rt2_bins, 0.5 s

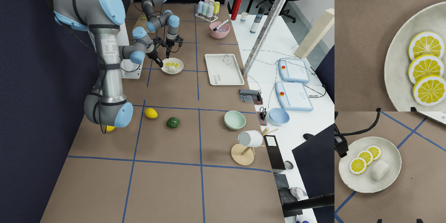R 298 -152 182, 32 26 -91, 63 -77 0, 48. L 343 108 59, -13 -1 -99, -16 -99 3, 43. Camera 418 -1120 1000, -4 56 -82, 100 7 0

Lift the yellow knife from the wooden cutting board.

0 128 128 128 128 128 128 116 98 233 159 115 132 127 132
